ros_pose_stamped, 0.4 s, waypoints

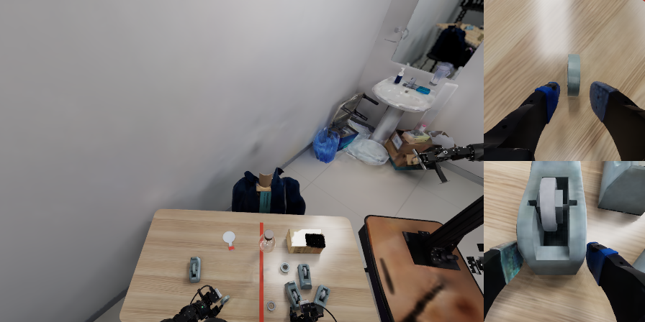R 199 -170 34, 77 20 -60, 26 -97 1, 53. L 187 185 62, 46 -55 -70, -76 -64 1, 28. Camera -69 66 1278, 68 4 -73, 6 -100 -1
right_pose: {position: {x: 0.1993, y: -0.1698, z: 0.0337}, orientation: {x: -0.886, y: -0.118, z: -0.444, w: 0.056}}
right_gripper: {position: 0.0529}
left_pose: {position: {x: 0.1871, y: 0.1852, z: 0.0621}, orientation: {x: 0.837, y: -0.387, z: 0.349, w: 0.166}}
left_gripper: {position: 0.0276}

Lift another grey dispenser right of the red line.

right_pose: {position: {x: 0.2666, y: -0.0540, z: 0.0561}, orientation: {x: -0.875, y: -0.143, z: -0.456, w: 0.078}}
right_gripper: {position: 0.0127}
left_pose: {position: {x: 0.2194, y: 0.2145, z: 0.1153}, orientation: {x: 0.922, y: -0.241, z: 0.280, w: 0.113}}
